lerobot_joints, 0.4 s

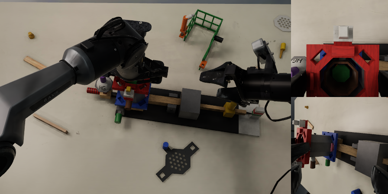R joints -5 86 -38 74 56 -45, 295 -149 165, 35 75 -57, -3 -59 -80, 90. L joints -43 105 -84 12 58 -37, 334 43 154, 32 -5 -95, -17 -99 0, 88. Camera -4 23 705, 44 -2 -90, -1 -100 1
{"right_j1.pos": -4.9, "right_j2.pos": 86.1, "right_j3.pos": -37.7, "right_j4.pos": 74.2, "right_j5.pos": 55.8, "right_j6.pos": -44.8, "right_grip.pos": 90, "left_j1.pos": -42.7, "left_j2.pos": 104.7, "left_j3.pos": -83.9, "left_j4.pos": 11.9, "left_j5.pos": 57.6, "left_j6.pos": -37.3, "left_grip.pos": 88}

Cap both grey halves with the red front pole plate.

{"right_j1.pos": -4.9, "right_j2.pos": 86.1, "right_j3.pos": -37.7, "right_j4.pos": 74.2, "right_j5.pos": 55.8, "right_j6.pos": -44.8, "right_grip.pos": 90, "left_j1.pos": -43.1, "left_j2.pos": 102.9, "left_j3.pos": -80.8, "left_j4.pos": 12.7, "left_j5.pos": 55.0, "left_j6.pos": -38.4, "left_grip.pos": 46}
